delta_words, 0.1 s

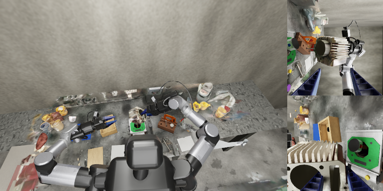R -14 909 536, -78 61 11, 62 77 12, 39. L -225 881 485, 91 0 42, 0 -100 0, 56. Camera 1155, -1 78 62, 100 1 0

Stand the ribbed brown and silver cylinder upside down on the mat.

R right 2 up 6 tipnear 2 tipleft 10 close 38 L right 0 close 1
